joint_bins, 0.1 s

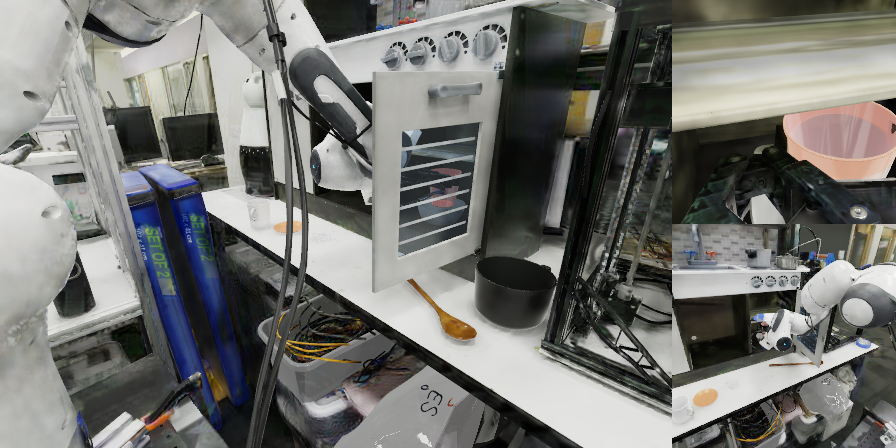R joints 29 38 -26 -99 -130 147 -23, 820 20 196, 91 -37 -19, -37 -93 1, 73. Camera 63 -335 384, 67 65 -35, 69 -73 -3

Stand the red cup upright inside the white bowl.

129 129 128 127 127 127 130 95
